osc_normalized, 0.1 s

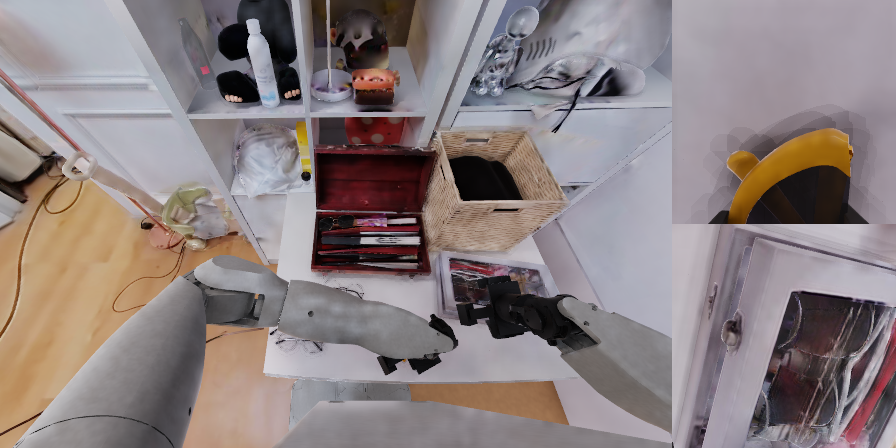R 325 -302 177, 34 -2 -94, 93 14 33, 80. L 238 -141 21, -1 1 -100, 91 42 0, 37. Base. Head 0 58. Camera 160 60 804, 53 0 -85, 0 -100 0

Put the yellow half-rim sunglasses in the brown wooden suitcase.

[0.000, 0.000, 0.000, 0.000, 0.000, 0.000, -0.77, 0.014, -0.002, 0.084, -0.001, -0.003, 0.021, 0.31, 0.000, 0.000, 0.000, 0.000, 0.000]
